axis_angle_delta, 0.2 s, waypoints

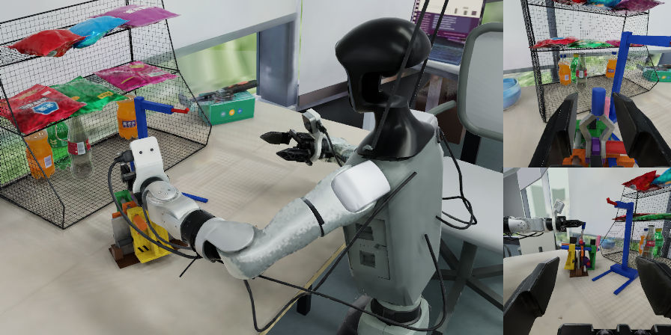R 298 -124 152, 55 80 24, 83 -56 -1, 81. L 443 158 198, 89 -46 0, -46 -89 3, 35. Camera -261 819 710, 48 -73 -49, -84 -55 0

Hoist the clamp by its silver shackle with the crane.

right position: 0.0 0.0 0.0; gripper: 8.2
left position: 0.6 -0.5 -0.3; rotation: 0.77 0.05 -0.63 0.9; gripper: 3.4
